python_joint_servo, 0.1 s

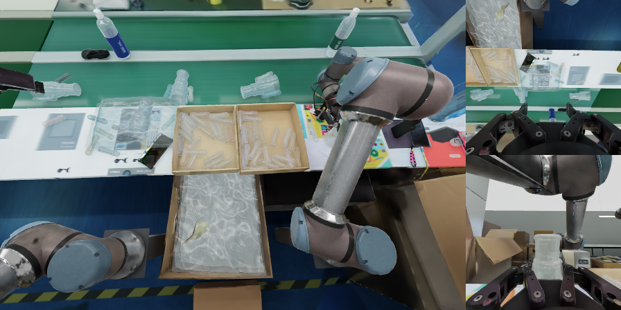R joints 71 -33 67 -26 -109 3, 409 -477 116, -99 0 12, 0 100 0, 57. L joints 72 -126 111 -102 -81 -16, 374 442 423, 48 0 -88, 0 100 0, 88. Camera 77 0 755, 36 -3 -93, -4 -100 2
right.servo_j([1.236, -0.584, 1.173, -0.447, -1.899, 0.057])
right.gripper.move(0.057)
left.servo_j([1.250, -2.200, 1.934, -1.774, -1.420, -0.278])
left.gripper.move(0.088)

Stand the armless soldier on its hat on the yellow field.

right.servo_j([1.236, -0.596, 1.172, -0.433, -1.899, 0.057])
right.gripper.move(0.017)
